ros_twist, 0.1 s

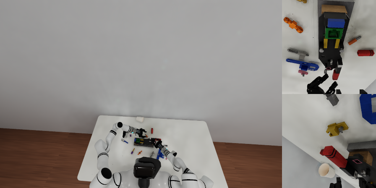R 371 -109 111, 72 48 -50, -68 64 -36, 39. L 408 1 184, 0 -81 -59, 100 -3 4, 43. Camera -51 22 1338, 66 3 -75, 4 -100 0

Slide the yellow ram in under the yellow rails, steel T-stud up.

right_twist: {linear: {x: -0.006, y: -0.046, z: -0.014}, angular: {x: 0.26, y: 0.34, z: -0.57}}
right_gripper: {position: 0.040}
left_twist: {linear: {x: 0.000, y: 0.000, z: 0.000}, angular: {x: 0.00, y: 0.00, z: 0.00}}
left_gripper: {position: 0.044}
